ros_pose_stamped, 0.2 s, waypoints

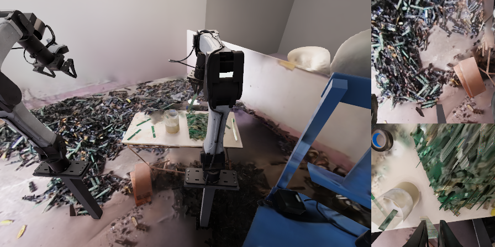R 312 -239 225, 20 13 -97, -23 -96 -17, 12. L 273 351 305, 45 -1 -89, -1 -100 1, 98. Camera -396 -239 599, 78 6 -63, 8 -100 0
right_pose: {position: {x: 0.3116, y: -0.2387, z: 0.2246}, orientation: {x: -0.985, y: 0.123, z: -0.090, w: 0.077}}
right_gripper: {position: 0.0120}
left_pose: {position: {x: 0.2728, y: 0.3513, z: 0.3052}, orientation: {x: 0.973, y: -0.004, z: 0.231, w: 0.005}}
left_gripper: {position: 0.0982}

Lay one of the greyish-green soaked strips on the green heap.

right_pose: {position: {x: 0.3277, y: -0.2627, z: 0.2138}, orientation: {x: -0.951, y: 0.277, z: 0.010, w: 0.139}}
right_gripper: {position: 0.0000}
left_pose: {position: {x: 0.2729, y: 0.3513, z: 0.3053}, orientation: {x: 0.973, y: -0.004, z: 0.231, w: 0.005}}
